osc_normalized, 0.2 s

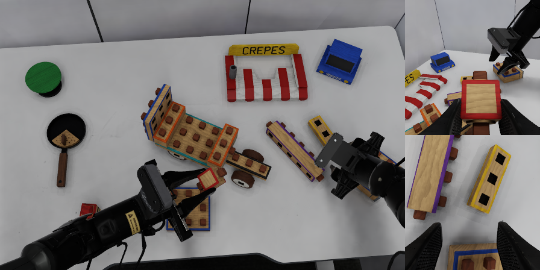R 323 -328 95, 52 3 -85, 69 -60 40, 47. L 246 -28 226, 42 -88 -22, -91 -41 -8, 31. Camera 24 -13 940, 40 -2 -92, -6 -100 0

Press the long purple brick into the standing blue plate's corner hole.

[-0.035, 0.054, -0.034, 0.182, 0.093, -0.105, 0.06, 0.000, 0.000, 0.000, 0.000, 0.000, 0.000, 1.00]
